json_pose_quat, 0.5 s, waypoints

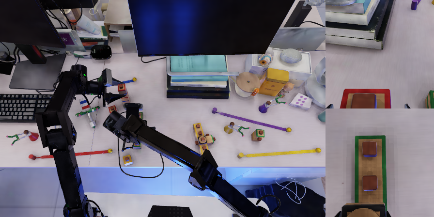R 345 148 67, 50 1 -87, 2 -100 0, 31. L 492 214 106, 16 -92 -35, -98 -18 1, 54. Camera 13 3 945, 43 4 -90, 4 -100 -3
{"right": {"position": [0.345, 0.148, 0.067], "rotation": [0.004, -0.966, -0.007, -0.260], "gripper": 0.031}, "left": {"position": [0.492, 0.214, 0.106], "rotation": [0.368, 0.632, -0.524, 0.436], "gripper": 0.054}}

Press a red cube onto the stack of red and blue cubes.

{"right": {"position": [0.344, 0.146, 0.063], "rotation": [0.002, -0.966, -0.008, -0.259], "gripper": 0.018}, "left": {"position": [0.482, 0.269, 0.131], "rotation": [0.369, 0.629, -0.523, 0.440], "gripper": 0.055}}
